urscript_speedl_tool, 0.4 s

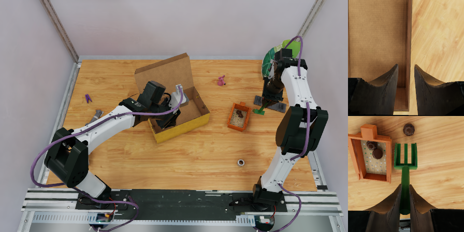R 373 826 529, 1 98 18, 96 3 -26, 13. L -14 823 450, 66 71 26, 41 -5 -91, 23. Camera 956, -1 87 50, 100 1 0

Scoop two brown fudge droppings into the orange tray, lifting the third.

speedl(in_tool([0.002, -0.001, 0.022, -0.01, -0.01, 0.04]), a=5) # right
rq_move(255) # right
speedl(in_tool([0.000, 0.000, 0.000, 0.00, 0.00, 0.00]), a=5) # left
rq_move(186) # left
